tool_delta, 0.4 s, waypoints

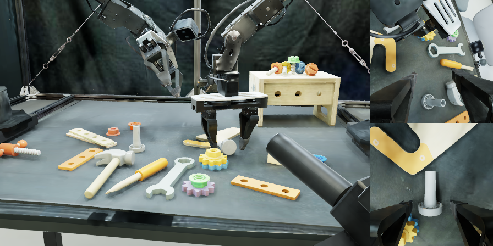R 89 251 705, -1 100 1, 97 0 25, 52. L -29 144 780, 39 57 -73, -37 -63 -68, 42. Camera 270, 0 27 96, 100 0 0

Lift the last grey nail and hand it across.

R500500500500500500496 L501501499500500501501
